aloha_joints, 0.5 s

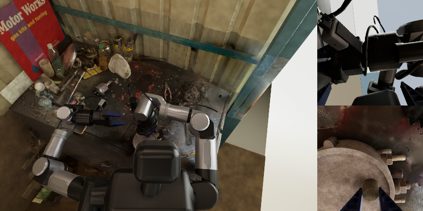R joints -113 -31 77 -80 -107 91 -50, 351 16 58, 0 0 -100, 57 -82 0, 23. L joints -34 68 -12 -87 157 79 86, 363 148 216, 1 -100 0, -10 0 99, 97. Camera -133 -19 1097, 55 -2 -83, 0 -100 2
[-0.598, 1.189, -0.204, -1.510, 2.744, 1.380, 1.492, 0.94, -1.976, -0.549, 1.343, -1.389, -1.876, 1.591, -0.871, 0.22]

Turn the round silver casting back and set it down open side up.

[-0.598, 1.189, -0.204, -1.510, 2.744, 1.380, 1.492, 0.93, -1.892, -0.820, 1.208, -1.600, -1.938, 1.464, -0.932, 0.00]
